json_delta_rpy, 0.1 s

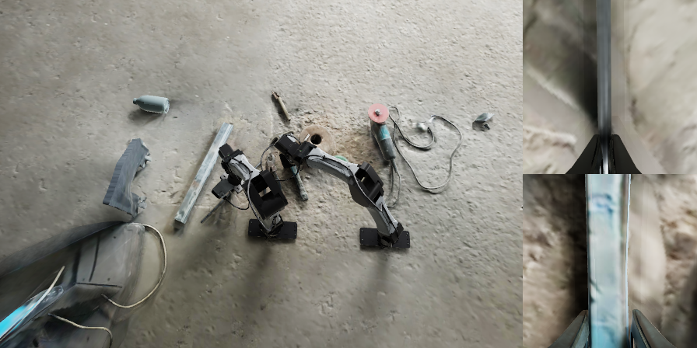R 312 177 20, 30 11 -95, 42 -91 3, 26. L 146 414 22, -29 19 -94, 61 79 -3, 7. Camera -150 265 1277, 29 2 -96, 8 -100 0

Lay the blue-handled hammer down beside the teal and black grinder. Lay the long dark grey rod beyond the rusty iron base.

{"right": {"position": {"x": -0.4, "y": -2.9, "z": 22.4}, "rotation": {"roll": -0.1, "pitch": 0.2, "yaw": 1.1}, "grip": 0.00}, "left": {"position": {"x": 3.7, "y": -0.8, "z": 22.9}, "rotation": {"roll": 0.2, "pitch": -0.3, "yaw": -3.0}, "grip": 0.00}}
